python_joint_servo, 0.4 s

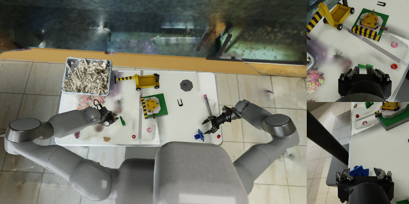R joints 18 37 -114 64 61 21 -61, 324 -304 100, -31 59 -74, 93 3 -36, 78. L joints -32 -23 115 -102 -64 15 5, 367 290 130, 26 -33 -91, -79 -62 0, 23. Camera 70 47 1388, 32 0 -95, 5 -100 1
right.servo_j([0.321, 0.652, -1.991, 1.120, 1.066, 0.370, -1.073])
right.gripper.move(0.078)
left.servo_j([-0.561, -0.396, 2.012, -1.780, -1.113, 0.254, 0.093])
left.gripper.move(0.023)

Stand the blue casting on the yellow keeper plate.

right.servo_j([0.123, 0.735, -1.957, 0.908, 1.143, 0.491, -1.143])
right.gripper.move(0.089)
